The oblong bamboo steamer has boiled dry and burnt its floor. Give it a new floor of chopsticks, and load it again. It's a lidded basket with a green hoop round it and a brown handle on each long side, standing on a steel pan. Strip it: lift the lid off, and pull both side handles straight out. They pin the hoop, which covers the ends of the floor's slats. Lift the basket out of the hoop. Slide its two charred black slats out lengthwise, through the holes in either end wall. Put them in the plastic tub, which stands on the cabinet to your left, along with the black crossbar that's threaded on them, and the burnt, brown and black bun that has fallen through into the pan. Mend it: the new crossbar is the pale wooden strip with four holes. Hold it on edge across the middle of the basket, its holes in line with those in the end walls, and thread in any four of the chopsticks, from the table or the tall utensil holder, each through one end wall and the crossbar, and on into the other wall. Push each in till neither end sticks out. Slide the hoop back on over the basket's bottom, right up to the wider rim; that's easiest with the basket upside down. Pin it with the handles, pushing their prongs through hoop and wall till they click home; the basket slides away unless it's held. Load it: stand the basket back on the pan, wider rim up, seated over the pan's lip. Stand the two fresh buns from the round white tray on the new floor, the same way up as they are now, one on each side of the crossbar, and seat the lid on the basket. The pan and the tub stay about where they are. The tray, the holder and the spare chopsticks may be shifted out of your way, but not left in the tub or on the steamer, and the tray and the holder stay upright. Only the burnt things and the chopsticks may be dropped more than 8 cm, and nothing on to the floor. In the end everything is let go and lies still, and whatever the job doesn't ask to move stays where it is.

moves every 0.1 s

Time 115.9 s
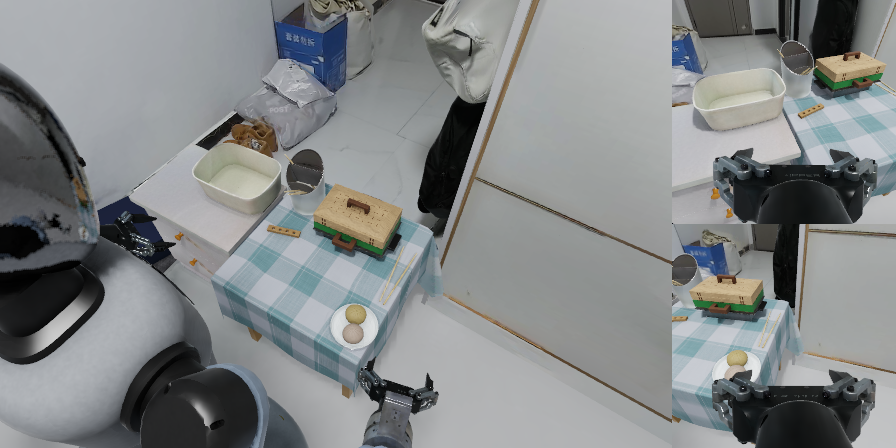C552 R530710327524559577596499471103e446670208 L391709410561558554566500425104e319670285

R497506512498492499460 L512500506498499502460
R494513524496485499460 L524500512496498504460
R495516529495482499460e569500493 L535494516497499503460e437476572
R495516528495482499460e571496497 L536496514496499503460e415443602
R495516528495482498460 L533506509493499506460e432444614
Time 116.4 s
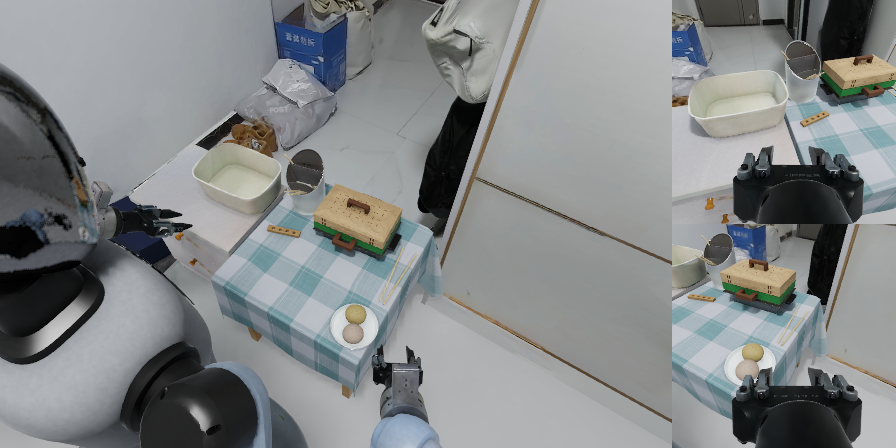C552 R527716339504565576600496498042e473669207 L402708418556564553570498429042e302664311

R494516528495482498460 L534507508493499507466e461460617
R495516528494483498471 L535503511495500507481e487476608
R495516528494483499484e569489520 L533499513496500506492
R495516528495482499500e568485525 L531498516496499505500
R497517527495482498500 L532497518497499504500e524497574
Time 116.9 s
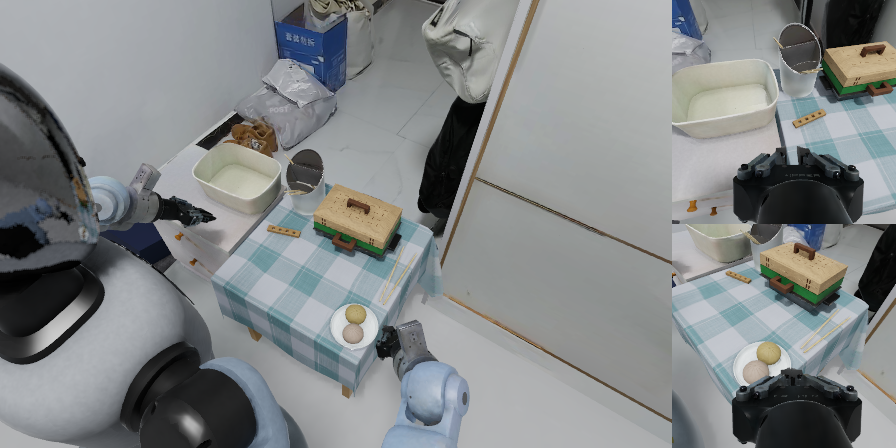C552 R523724354482572567595494531001e506666218 L418710423547575547573497432016e298655358

R496517528495482499500 L532496520497498504500e529499567
R497516528495482498500 L531496520497498504500
R498516528495483497500 L532495520498499504500
R497515529495483498500e533505550 L533496519497498504500e540502549
R497514530495483498500e527509554 L532496520497498504500
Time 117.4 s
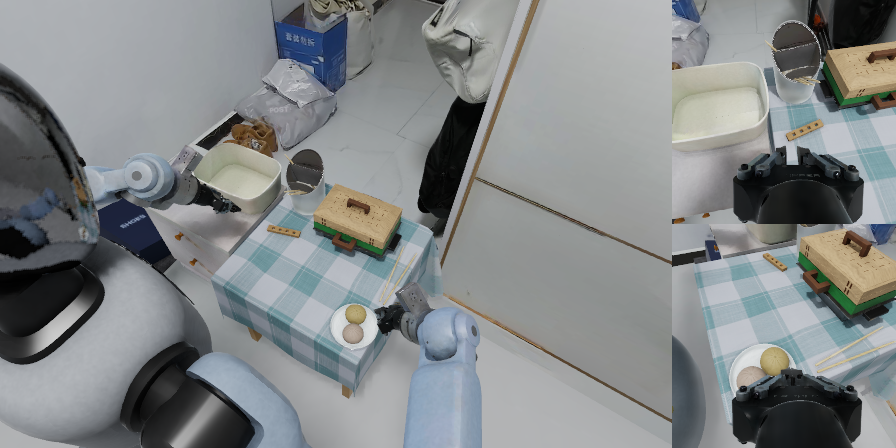C552 R519731367466577553581496559001e526666238 L431710430539582542576498435016e314657384

R500514530495483498500 L532495521497498504500
R497514531495483499500 L531497519496497504500
R498515531495483498500 L531496520497497504500
R500508519497490499500 L531498519496497504500e543493530
R502502507 L530498520496497504500e542489528
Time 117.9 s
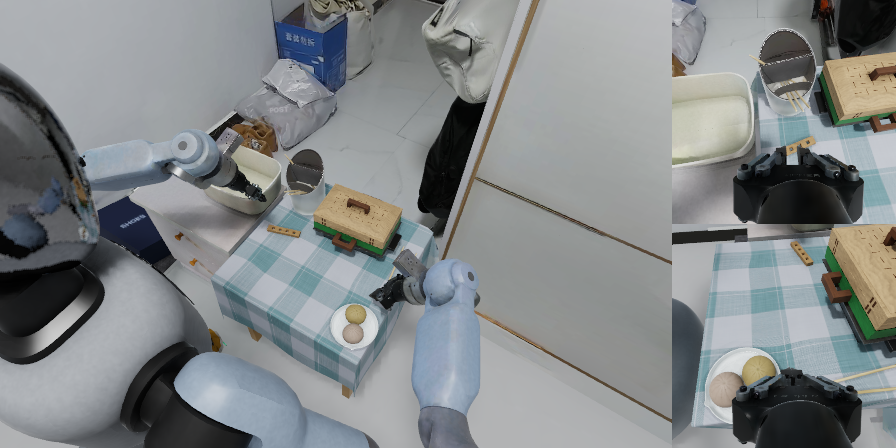C552 R518738381455582535561499579001e533672265 L449709439530588536579498438016e337658402

R503501499 L527497520497497504500
Re506491498 L522498516497497503500
Re507490498 L518499512497498503500
L509499508e512480513
L508498508e509477512
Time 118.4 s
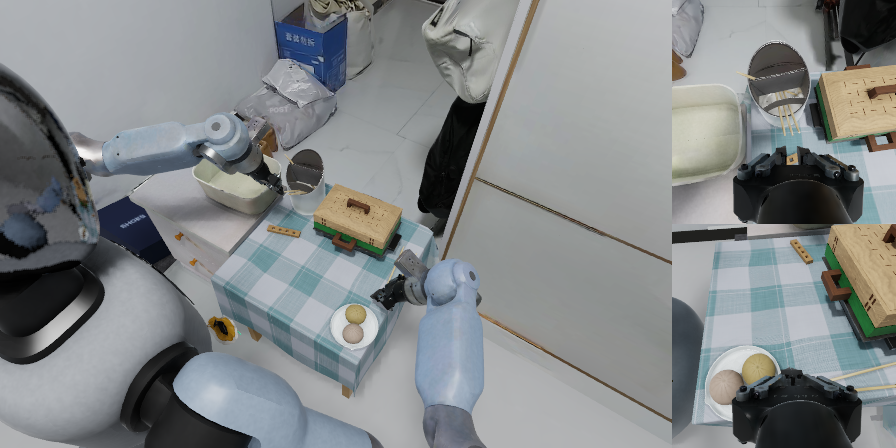C552 R518738380455582535561500579001e534669265 L459709444526591532581498441016e351653410

L507499509500499502500
L508500507499498502500
L507500505e510483508
Re504493498 L506500505499499501500e506478509
Re505492498 L503498507
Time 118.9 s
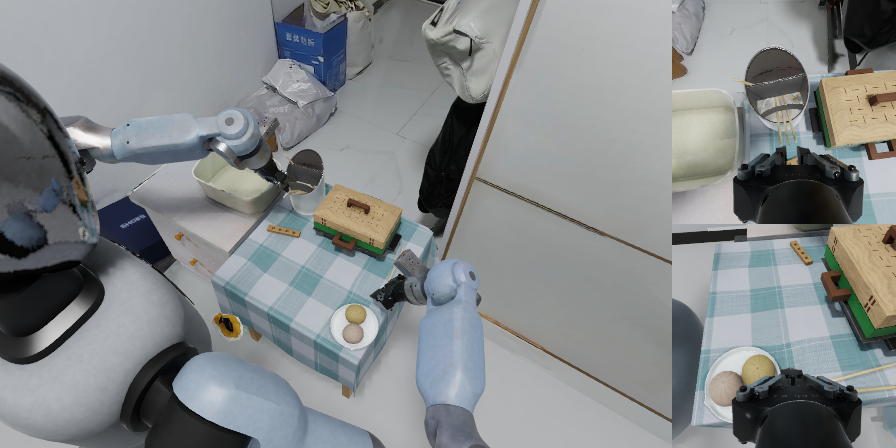C552 R518738380455582535561499579001e535668265 L462709446523592531582499442016e356645414

L505498506
L506500503499499501500e508483506
L505500502e507478507
L501498505
L500499503
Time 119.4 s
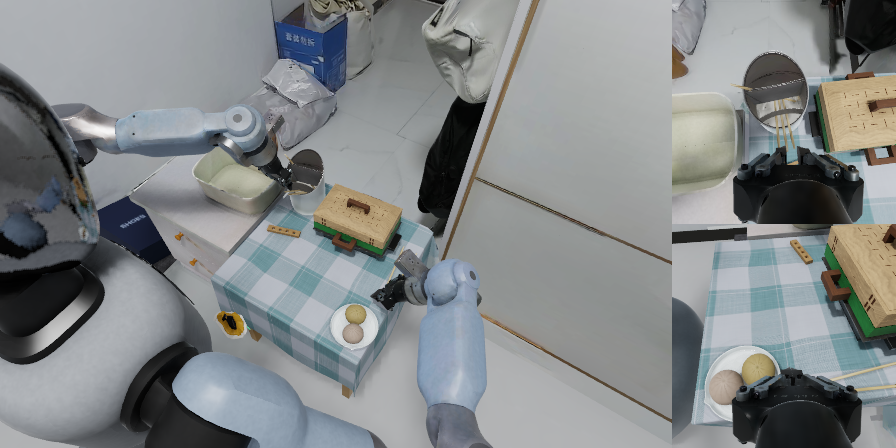C552 R518738380455582535561499579001e535668265 L464709448522593531582500443016e359639416

L500500501
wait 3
R499513500 L505507503498495501500
R498526499 L509514506497490502500
R495531494 L509516508497490502500e523492504
R494527492 L506517508498491501500e519488504
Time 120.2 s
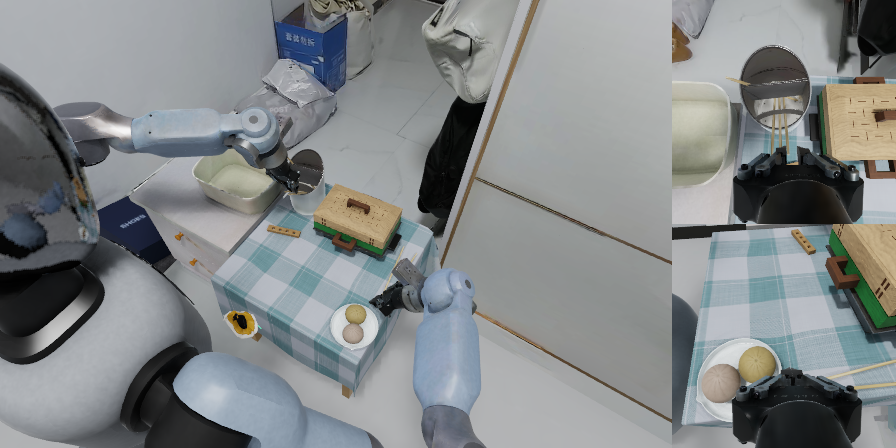C552 R517745380455582535561499579001e534670265 L467713448517594528587498452016e365639417

R493515491 L503512510500495501500
R490506489 L502511506
R490500488 L501511505
R491500488 L500513503e505490502
R493493492 L499510500e504485503
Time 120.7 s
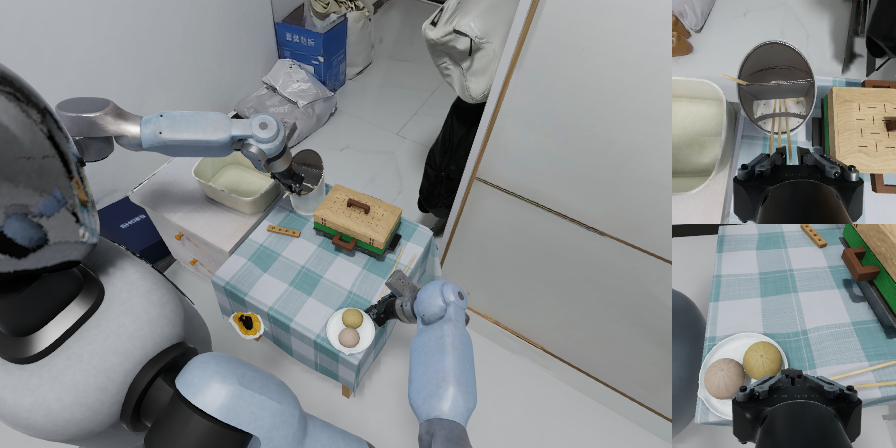C552 R514749375456582535561499579001e533670261 L469719451516595528589498455016e369637418

R495487495 L498501503
R500476501 L500498502
R503471503
R514470508501497499500
R522474509500495498500 Le503489502
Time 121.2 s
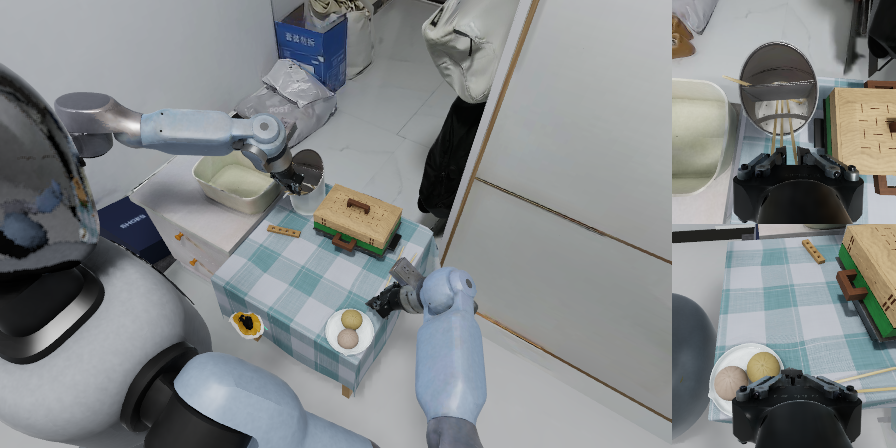C552 R516737375455583533559499581001e536665261 L469720452516594529590499455016e369634418

R530480511499494497500 Le503488502
R530483511498493497500 L499499502
R519491507499497498500
R517492507500497498500
R517492505499495499500e510485516
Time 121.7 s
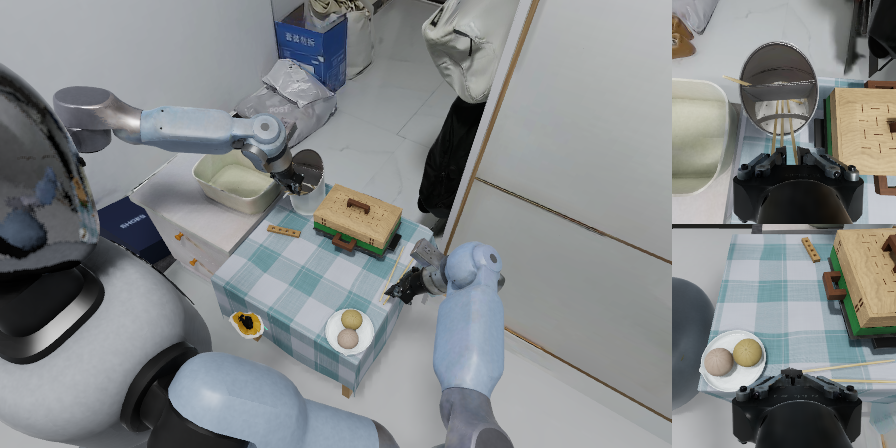C552 R527730379455585527550499586001e539662270 L469720452515594529590499456016e370631419

R520489508499496499500e511481518
R515495503 Le502494501
R510497502499499499500 Le502493501
R507497502499497499500
R509495504499497499500e507486509
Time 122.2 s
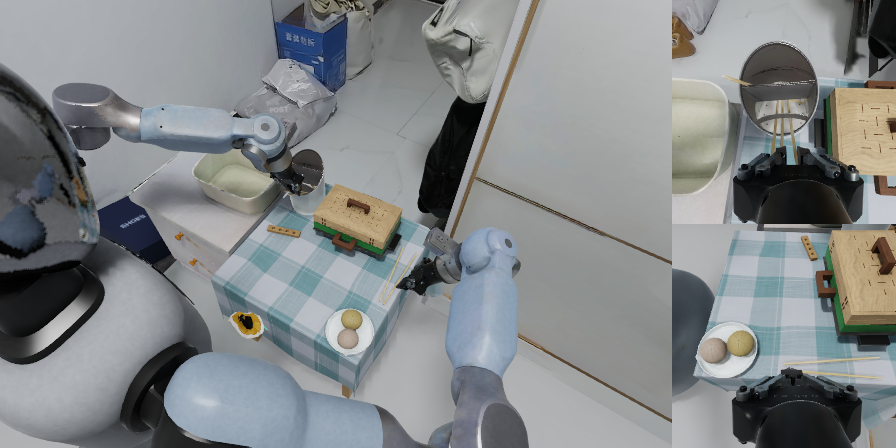C552 R533727381455586524546499589001e542657276 L469720452515594529590499456016e370629419

R508496503e507484507
R509497501499499499500
R507498501
R504498502500498499500
R504498501e505487504
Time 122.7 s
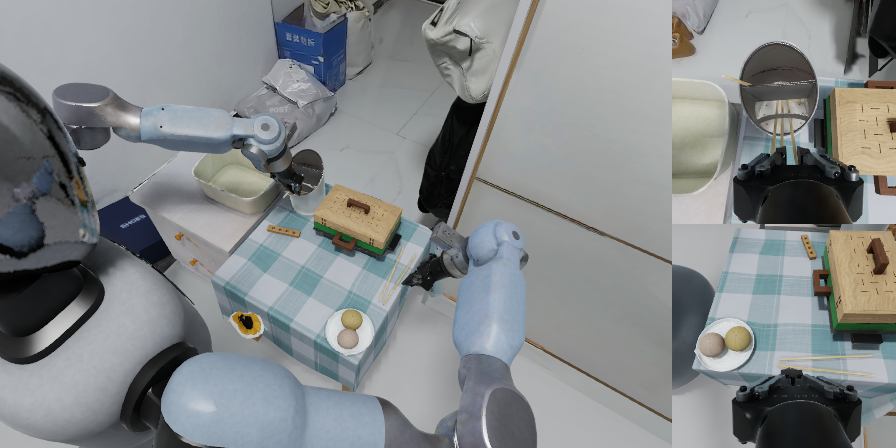C552 R536725382455586523544499590001e544653279 L469720452515594529590499456016e370629419

R504498501e506485504
R506499499
hold
hold
hold
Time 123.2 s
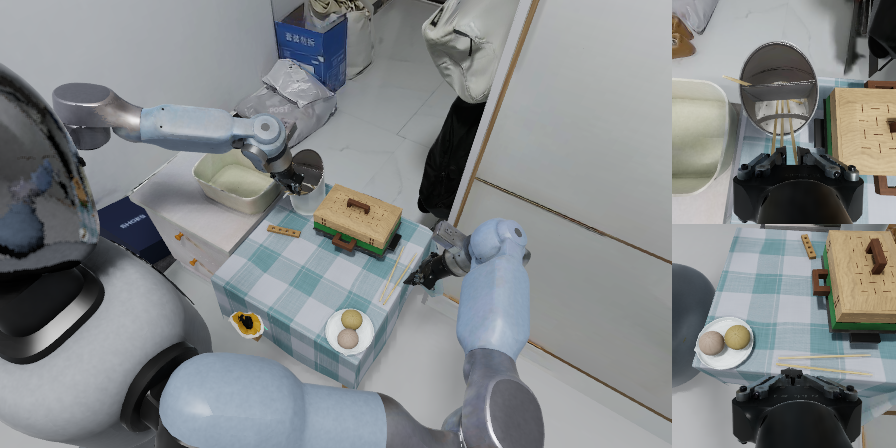C552 R538725382456587522543499590001e545649279 L469720452515594529590499456016e370629419

L500500500500500500485
L500500500500500500485
L500500500500500500493
hold
hold
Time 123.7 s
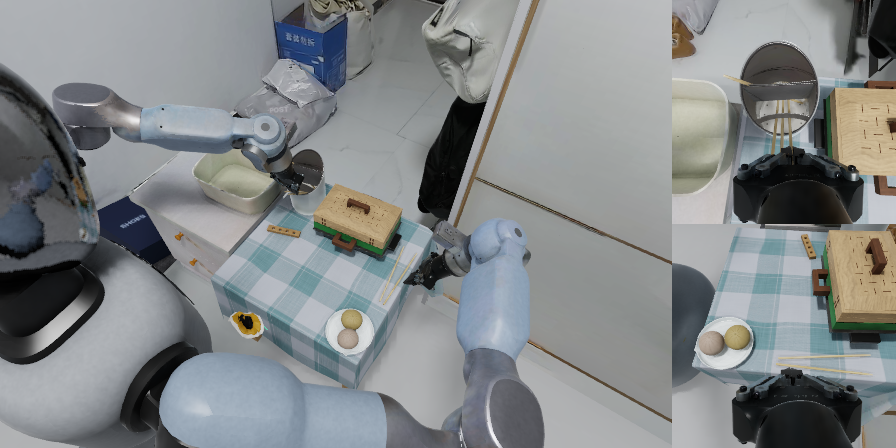C552 R538725382456587522543499590001e545649279 L469720452515594529590499456003e370629419

hold
L497493494
L493487487
L491480481
L490476478
L490474476
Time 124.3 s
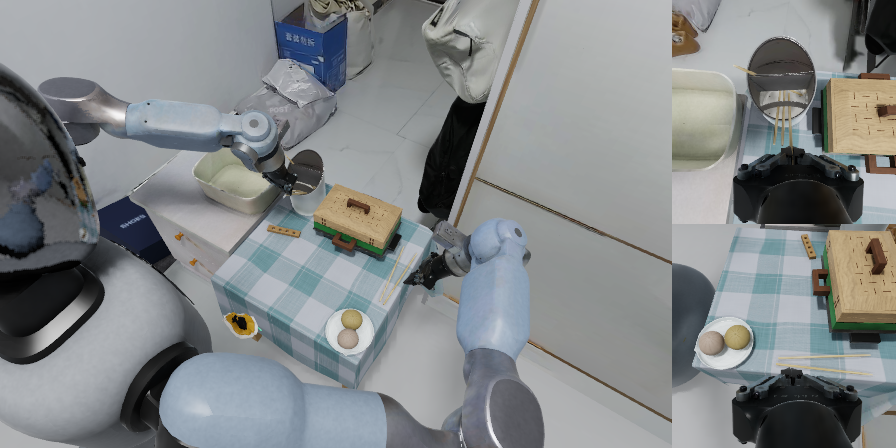C552 R538725382456587522543499590001e545649279 L464712444515595529590499456003e365626419

L490474476
L489474477
L489474477
L490474477
L491474476501502499498
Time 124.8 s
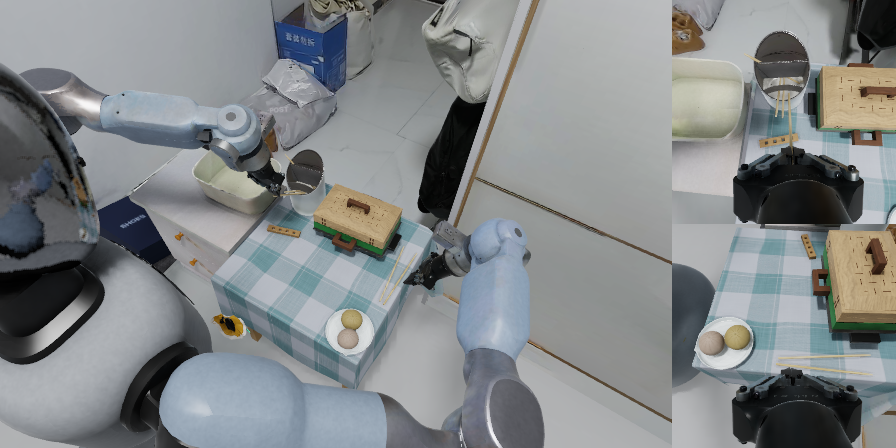C552 R538725382456587522543499590001e545649279 L459699432515595529590499456003e357621418

L496480481502510495498
L500487485503516492498e468493493
L500494488502517492498e467496491
L501497489502518492498
L501499492503517492498
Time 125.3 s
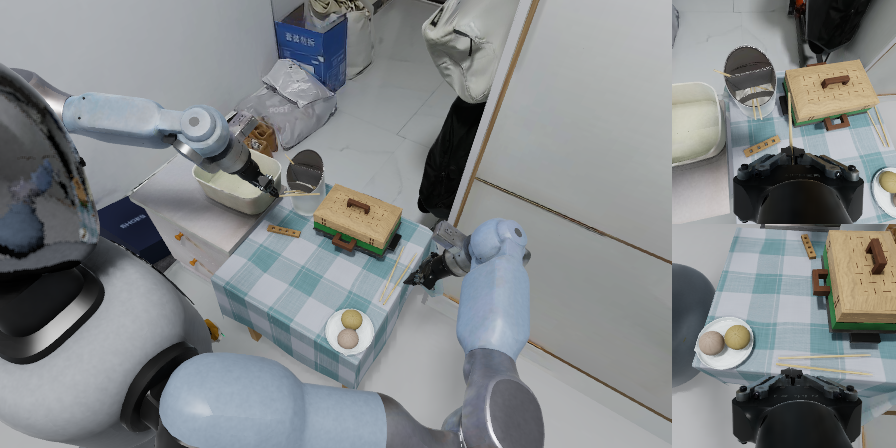C552 R538725382456587522543499590001e545649279 L460694426535590527575491434003e345619415

L501501491502516492498
L502502491501517492498
L502502493502517493498
L502503493502516493498e479498489
L502503492502516492498e481495490
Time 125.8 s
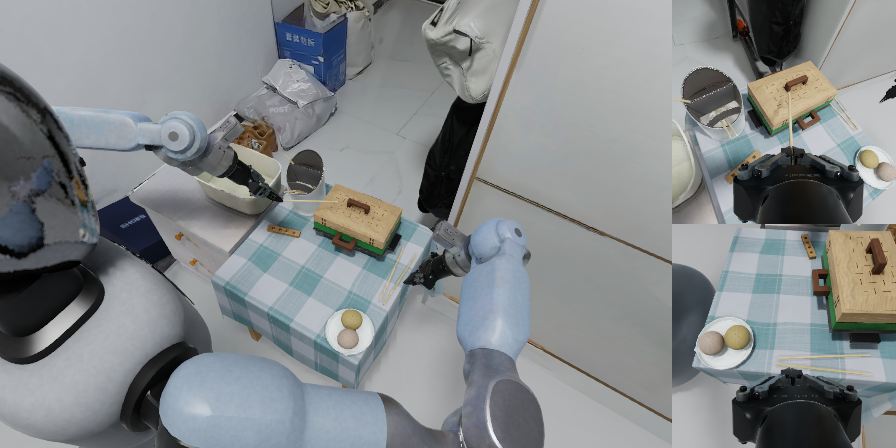C552 R538725382456587522543499590001e545649279 L463693421557581515544484412003e331622409

L500504495502516493498
L501505495502516493498
L502508496502516493498
L503510495501515493498
L504517495501514493498e501498501
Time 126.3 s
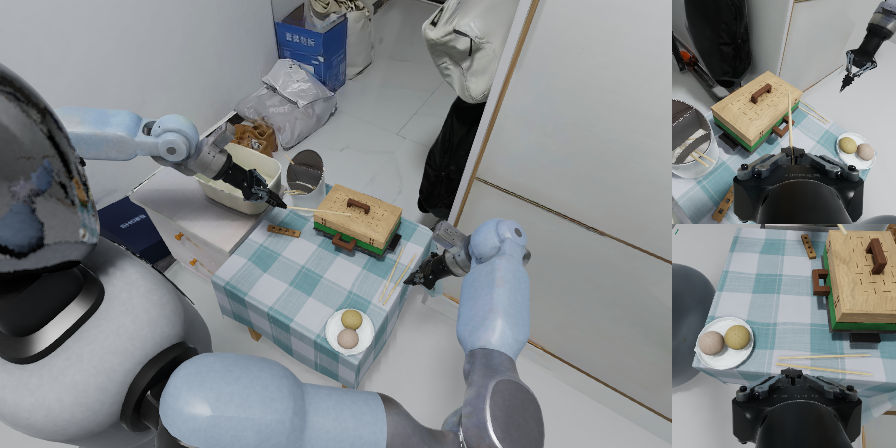C552 R538725382456587522543499590001e545649279 L466694417570572499515484402003e326623405

L505524493502514493498e506499504
L506531492502512495498
L508533491501510496498
L507536489501510496498
L508536490501510496498
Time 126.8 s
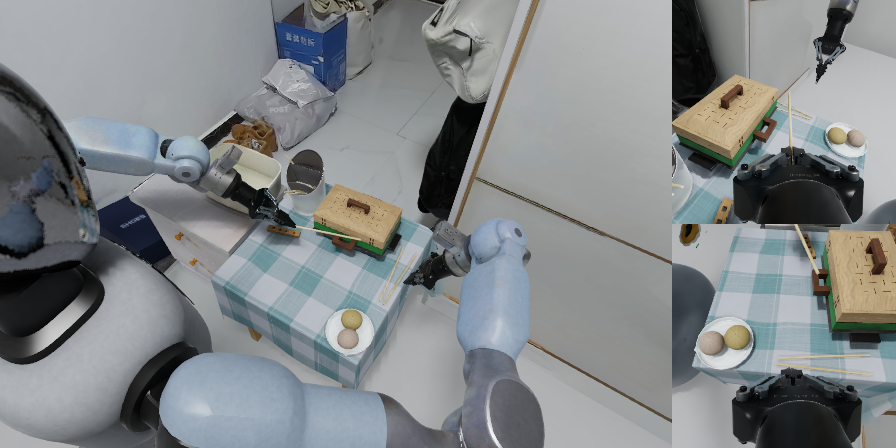C552 R538725382456587522543499590001e545649279 L471709412577562483487488401003e333626409

L508537489501510496498
L508537490501510496498e518525505
L507537490501510496498e518527504
L509535491501509496498
L509535491501510496498
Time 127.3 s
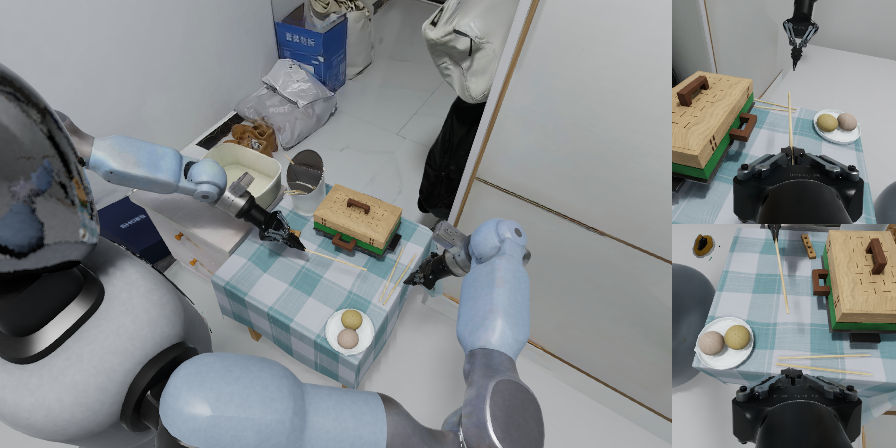C552 R538725382456587522543499590001e545649279 L477725405577555469467493406003e343637412

L508536490501510496498
L507537492501509496498
L507533492501509496498e521528498
L504524496501505498498e513521497
L503519499500503499498
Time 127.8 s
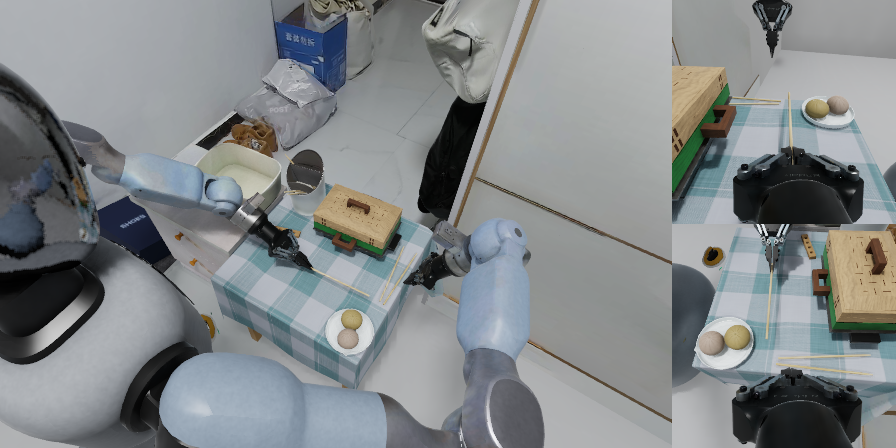C552 R538725382456587522543499590001e545649279 L481739400575551458452498412003e354648413

L503517499501503498498
L502518499501502499498
L500516498500502500498
L501512498500502499498
L500509500
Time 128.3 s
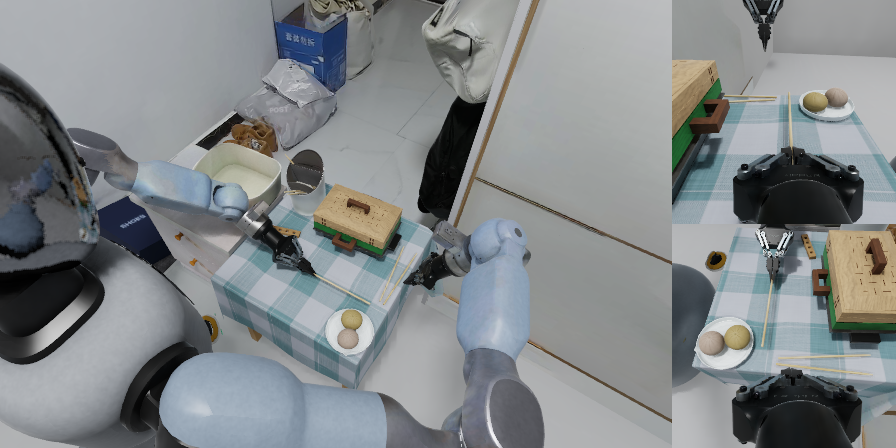C552 R538725382456587522543499590001e545649279 L482744399575549455448500415003e359652412

L498509500
L498508500
L498509500
L499509500
L499509500
